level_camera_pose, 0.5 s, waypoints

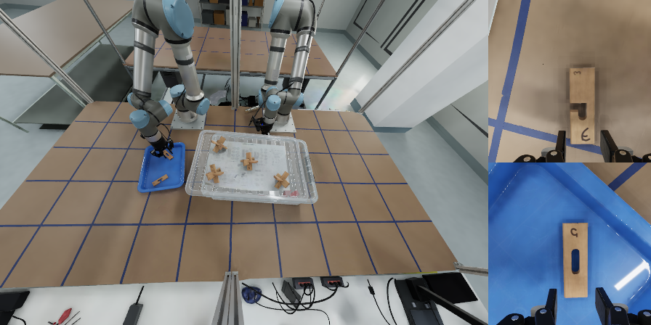R -446 772 484, 0 100 0, 64 0 77, 42. L 195 780 662, 0 100 0, -29 0 96, 38. Camera 819, 5 87 50, 100 -6 0
R389693371500600500564500577042 L549695415500600500471500596038

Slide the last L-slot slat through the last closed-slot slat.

R389700371500600500564500577043 L549701415500600500471500596039
